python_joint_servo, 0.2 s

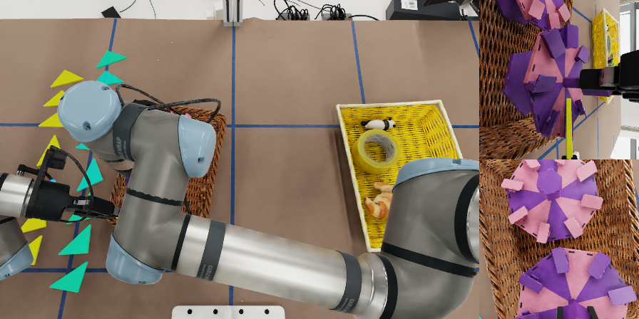R joints 22 -18 70 -100 104 95, 389 166 160, 0 0 -100, -36 -93 0, 27. L joints -33 -99 -87 -193 -125 -97, 315 221 152, -9 -86 -50, -4 -50 86, 5. Camera 189 -19 812, 35 -1 -94, -1 -100 1
right.servo_j([0.390, -0.313, 1.223, -1.750, 1.821, 1.650])
right.gripper.move(0.027)
left.servo_j([-0.575, -1.728, -1.513, -3.375, -2.179, -1.695])
left.gripper.move(0.005)

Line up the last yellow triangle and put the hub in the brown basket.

right.gripper.move(0.000)
left.servo_j([-0.583, -1.719, -1.519, -3.380, -2.186, -1.699])
left.gripper.move(0.000)
